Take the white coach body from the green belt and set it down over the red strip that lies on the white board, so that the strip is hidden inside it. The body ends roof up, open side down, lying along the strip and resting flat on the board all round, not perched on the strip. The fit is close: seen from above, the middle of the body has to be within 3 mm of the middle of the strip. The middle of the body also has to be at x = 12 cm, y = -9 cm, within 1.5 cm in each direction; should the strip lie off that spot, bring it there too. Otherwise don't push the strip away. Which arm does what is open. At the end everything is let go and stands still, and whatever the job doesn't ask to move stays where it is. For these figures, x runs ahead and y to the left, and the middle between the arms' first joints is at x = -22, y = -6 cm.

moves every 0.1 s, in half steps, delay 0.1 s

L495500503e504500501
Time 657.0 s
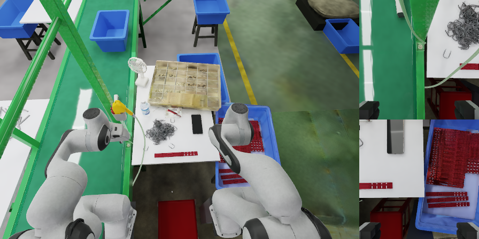C560 R567732355501600499600499505079e574645241 L413732347501600498600499508078e420644233

L480500509505500497500e514498507
L455502520510500491500e529494515
L425504529515500488500e544492528
L393508535521498486500e556488543
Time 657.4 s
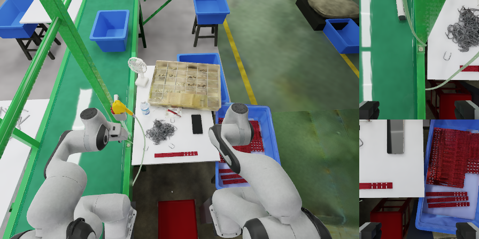C560 R567732355501600499600499505078e574645241 L409731348504600502600496508078e423644235

L367510536526496489500e561484561
L345514531530496495500e559482576
L330514521531494500500e548482585
L322514506530494505500e537482588
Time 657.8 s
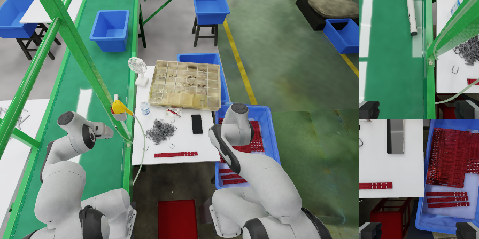C560 R567732355501600499600499505078e574645241 L387731352507598518599491510078e431643240

L327514492527492510500e524484587
L343512482522492513500e514486579
L371510481518494512500e505488567
L412510487511496510500e496490550
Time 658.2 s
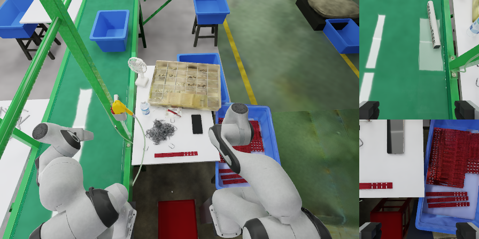C560 R567732355501600499600499505078e574645241 L362732349500595532599495514078e435642249

L452508498505498505500e492492535
L479508507
L493508512
L497508511
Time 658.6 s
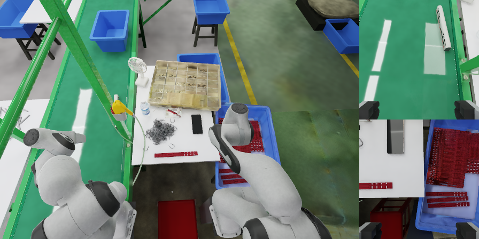C560 R567732355501600499600499505078e574645241 L357732347498594534599497515078e436641253

L494508510
L494508508
L493508506
L495506503
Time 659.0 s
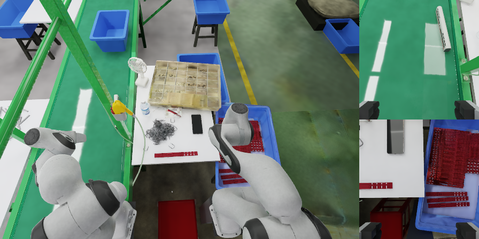C560 R567732355501600499600499505078e574645241 L357733348498594534599497515078e435641253

L497504503
hold
hold
hold
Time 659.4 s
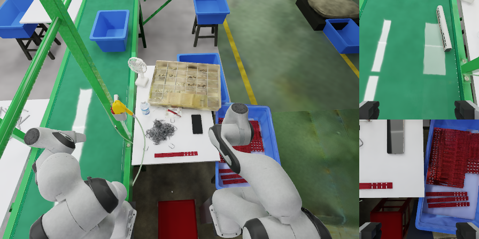C560 R567732355501600499600499505078e574645241 L356733349498594534599496515078e434640255

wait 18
L503502503e498500500
L502502518496502499500e486496512
L501502543491504498500e469490531
L500504574485506498500e444486556
L499510610478508495500e416484583
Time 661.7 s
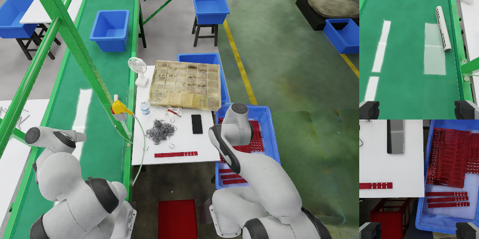C560 R567732355501600499600499505078e574645241 L357732351498594533599498513078e432640257

L502522644474510494500e388484613
L505538672469510493500e366492639
L508554694469510491500e349506662
L514572711469510491500e342526681
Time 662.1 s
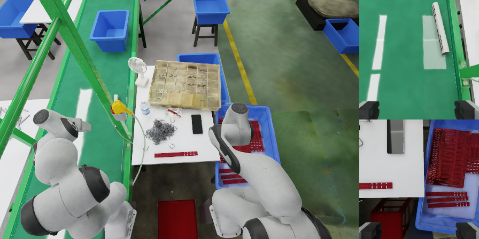C560 R567732355501600499600499505078e574645241 L360733370499598522600499508078e422639269

L521588720469508493500e341550693
L528606724472504495500e347574700
L534618723474500496500e355600700
L539628717479496497500e366624695
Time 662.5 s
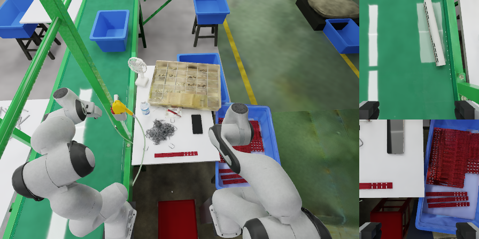C560 R567732355501600499600499505078e574645241 L368744398501599510600499503078e405645291

L538634707483492498500e380644687
L539640692485486498500e398660675
L534642673487482499500e416670658
L526642652490478501500e433674641
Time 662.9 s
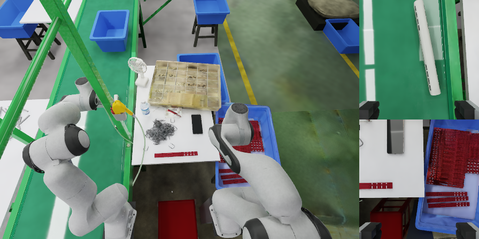C560 R567732355501600499600499505078e574645241 L377761423502600503600498505078e391660313

L517638632492476502500e448670621
L510628611494474501500e464660600
L502614590496476501500e475644581
L497594571497478503500e483622562
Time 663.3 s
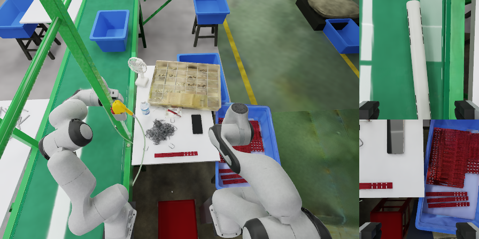C560 R567732355501600499600499505078e574645241 L382777438502600501599498514078e385678326

L492570551497484503500e491594546
L490546534497488503500e495566530
L487528524497492505500
L487520516497494505500
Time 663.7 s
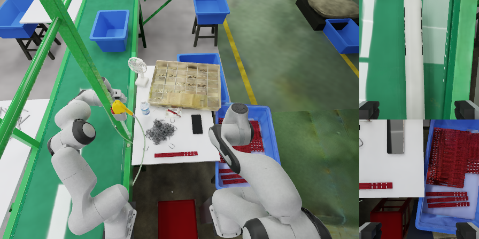C560 R567732355501600499600499505078e574645241 L382784443503600501598497519078e384687331

L488516511497494505500
L492518508495496505500
L491520506495496505500
L494520508497496505500
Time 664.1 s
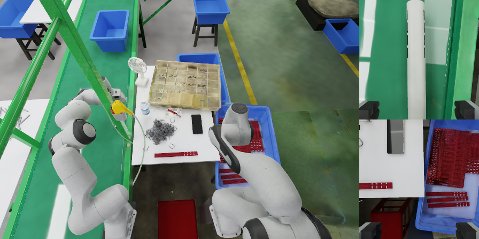C560 R567732355501600499600499505078e574645241 L381784443501600500598499520078e384689332

L498516507
L499510504
hold
L498496500
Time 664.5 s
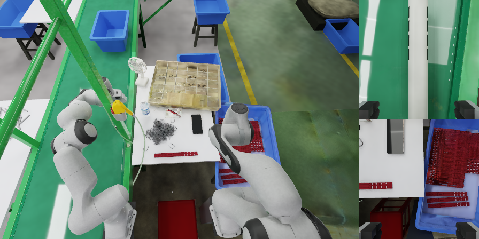C560 R567732355501600499600499505078e574645241 L381787444500600500598500522078e384691333

L498494499
L500494498
L501496496
L501496496
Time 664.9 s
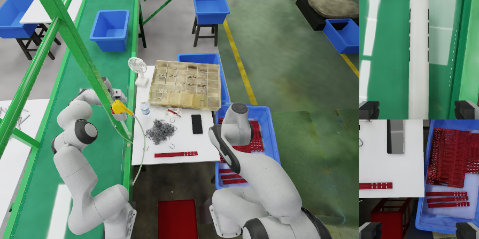C560 R567732355501600499600499505078e574645241 L381786445500600500598500522078e384691333

L501498496
L501498496
L501498496
L501498496
L501498496
L501498496
L501498496
L501498496
L499498496
L499496496
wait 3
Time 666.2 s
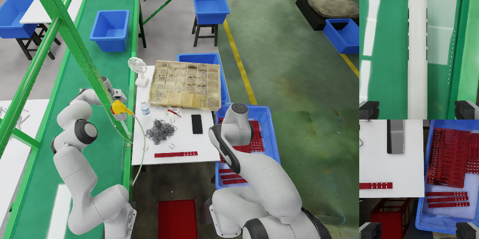C560 R567732355501600499600499505078e574645241 L382786444500600500598500521078e384691333

L496502499
L496502499
L497524495500500500484
L499544490500500500484
L500542492
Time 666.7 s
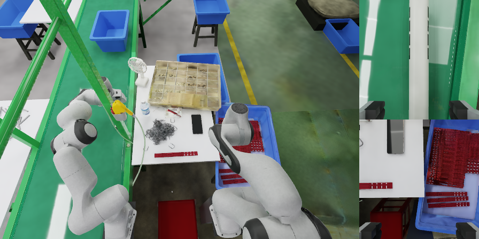C560 R567732355501600499600499505078e574645241 L381787443499600499598501522054e384691333

L501548498
L503550505504500499494
L502552510506500499494
L503552514
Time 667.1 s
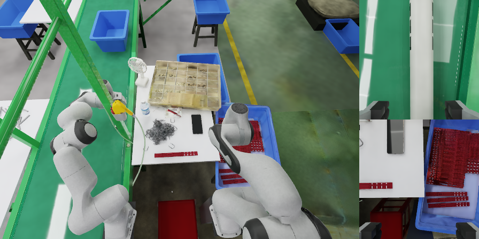C560 R567732355501600499600499505078e574645241 L381792441499600497598502521052e383692333

L504548516
L504542517
L504538517
L503536520
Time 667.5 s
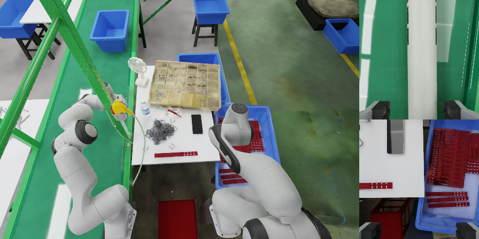C560 R567732355501600499600499505078e574645241 L381797440500600498598501520055e383694334

L503536520
L503534522
L503528522
L504522524
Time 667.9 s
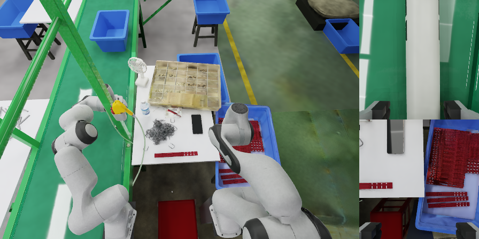C560 R567732355501600499600499505078e574645241 L381799440500600498598501520055e382695334

L502518524
L502516524
L502516524
L503514522
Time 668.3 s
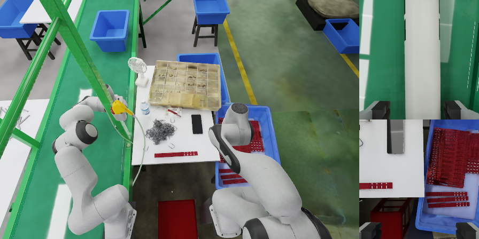C560 R567732355501600499600499505078e574645241 L381800441500600499598500520055e383696334

L502512516
L501508510
L497502505
hold
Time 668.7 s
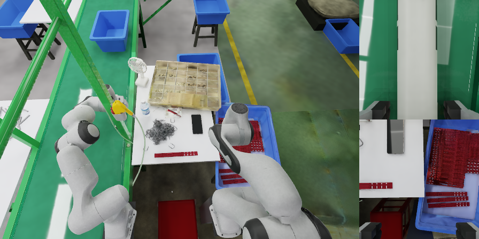C560 R567732355501600499600499505078e574645241 L382802443500600500598500521055e383699335

L498496499
L499496496
L501496496
L501496496
L501498496
L501496496
L501496496
L501498496
L501498496
L501498496
L501498496
L501498496
L501498496
L501496496
L501496496
L501496496
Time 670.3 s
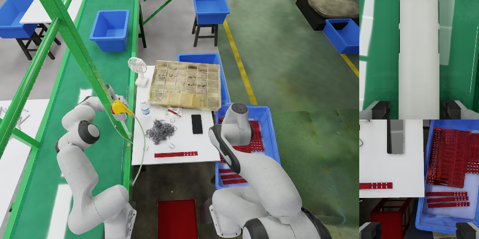C560 R567732355501600499600499505078e574645241 L381802443500600500598500521055e383699336

L500496498
hold
hold
L498500499500500498469
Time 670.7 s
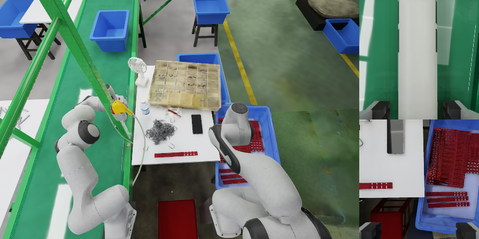C560 R567732355501600499600499505078e574645241 L381802443499600500598500521055e383698335

L500502498500500498469
L500502498500500498482
L502502500500500498493
L502500500500500498493
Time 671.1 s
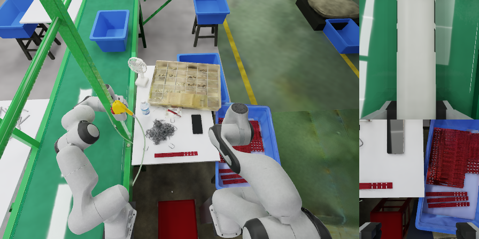C560 R567732355501600499600499505078e574645241 L381802443500600500598500521032e383698335

L502500500500500498493
L502494500
L502486500
L489454488
L478422477
L462388462
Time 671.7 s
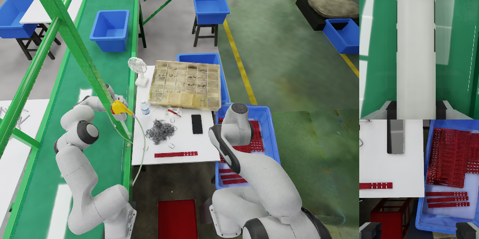C560 R567732355501600499600499505078e574645241 L380799442500600500598500521031e382695333

L455366452
L466394457
L483434467
L501474479
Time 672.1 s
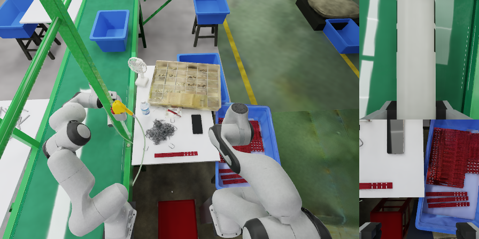C560 R567732355501600499600499505078e574645241 L373782437499600501598501521031e379686328

L512498491
L512506497
L507502502
L500498508
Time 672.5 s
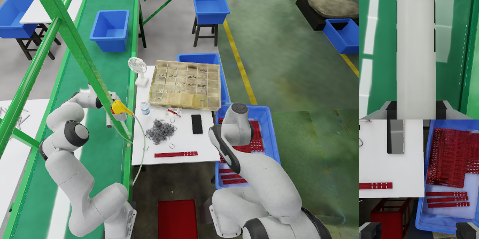C560 R567732355501600499600499505078e574645241 L375782435500600499598500521031e379683326

L498496509
L496496509
L496496509
L496496507
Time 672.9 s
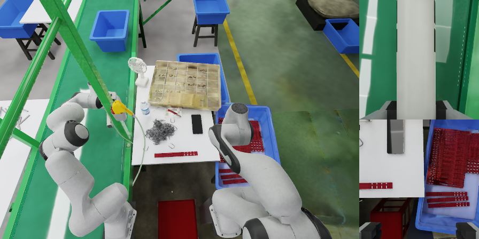C560 R567732355501600499600499505078e574645241 L375782435501600500598499521031e379683326

L497498505
L497500503
hold
hold
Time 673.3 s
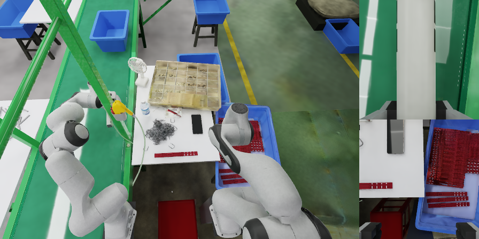C560 R567732355501600499600499505078e574645241 L374781436501600500598499521031e380683326

hold
L501502496e504496501
L504500484497500503490e512484497
L507498463493500506490e522464490
L507494436490500511490e534440479
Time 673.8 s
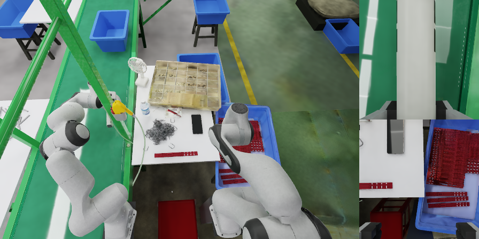C560 R567732355501600499600499505078e574645241 L374782435500600499598500521031e381681326

L504486404489498513490e549412465
L495476373489494515490e561390447
L483464343489488515490e571372428
L470452318490482517490e578362408
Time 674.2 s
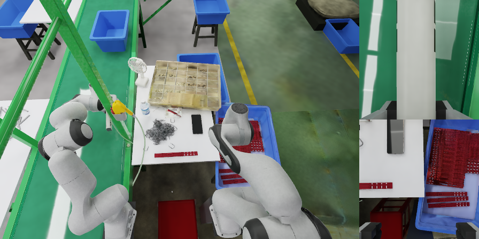C560 R567732355501600499600499505078e574645241 L374781424495600494597506524031e387672323

L462440295493476514490e583360388
L463434280497470511490e585364371
L471432274501464506490e585372357
L484436273506460500490e580386345
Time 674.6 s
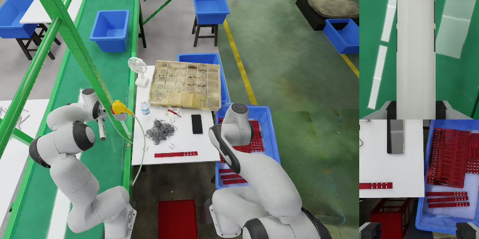C560 R567732355501600499600499505078e574645241 L365773399490599490592513537031e397656310

L500446281511460495490e573404341
L518458295515462492490e565422341
L532472317516466490490e555438350
L541484343514470488490e544454365
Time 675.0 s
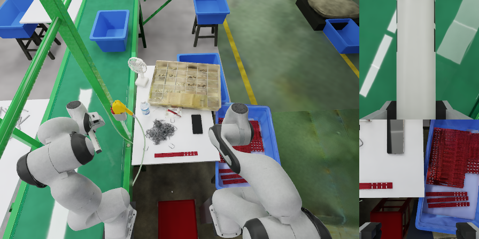C560 R567732355501600499600499505078e574645241 L362766372495600495582507556031e405644292

L542492374512478489490e534468388
L537498410508486492490e524480417
L531500445505494495490e515488447
L525504469
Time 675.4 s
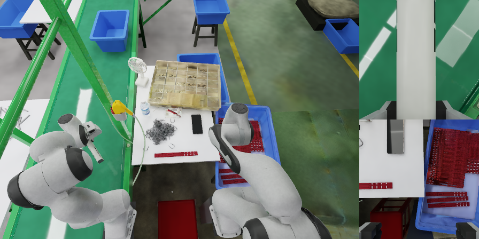C560 R567732355501600499600499505078e574645241 L365764358500600500576501565031e409640279

L518506483
L515508488
L512508489
L512508489
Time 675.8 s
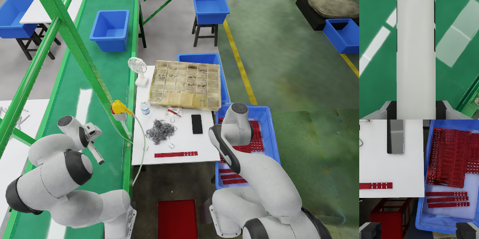C560 R567732355501600499600499505078e574645241 L366764357500600500576500565031e410639277

L510508489
L506504492
L505500497
L502498500
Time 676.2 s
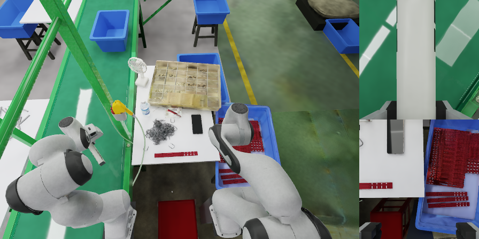C560 R567732355501600499600499505078e574645241 L367765356500600500576500565031e410639276

hold
hold
hold
hold
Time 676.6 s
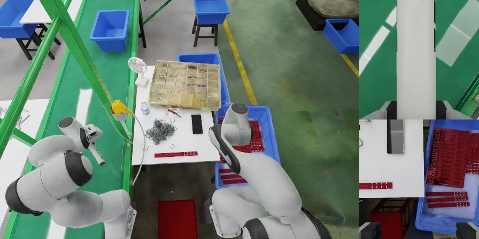C560 R567732355501600499600499505078e574645241 L367764356500600500576500565031e410639275

hold
L512496474500484500490
L524490447500468500490
L522490449500468500490
L534482438500462502490
L541478434501456504490
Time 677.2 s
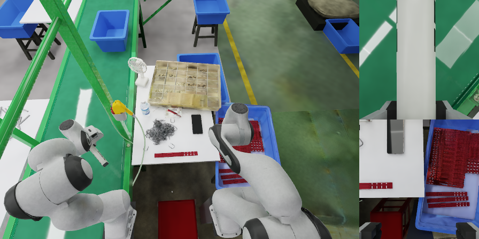C560 R567732355501600499600499505078e574645241 L371764350502600500567499574031e412639270

L559476433499448504490
L574476434499444502490
L585476445499444502490
L590478456499446502490
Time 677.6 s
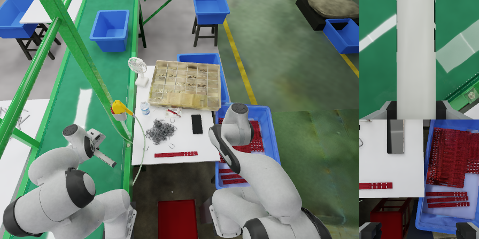C560 R567732355501600499600499505078e574645241 L381762343501600500547499588031e418639259

L575480469499456502490
L578484480498460500490
L584486491498460500490
L594488497498460499490
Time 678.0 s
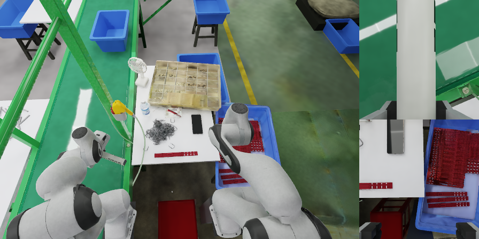C560 R567732355501600499600499505078e574645241 L392760340500600501528500596031e423640250

L603490499498462499490
L604492496500464498490
L604494496500466500490
L577494493498474500490
